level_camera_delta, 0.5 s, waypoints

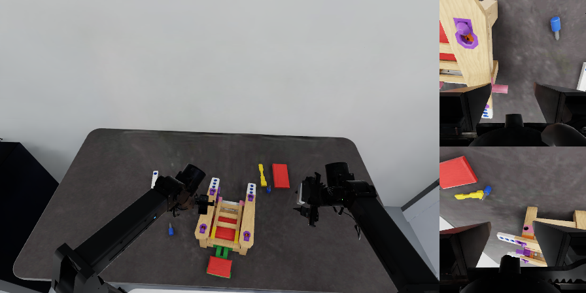R 278 714 378, -40 85 34, -31 23 -92, 55. L -86 735 365, 8 95 30, -99 5 11, 57. Camera 886, 1 75 66, 100 -2 0

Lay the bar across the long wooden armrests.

R500500500500500500501 L419538562526490496501
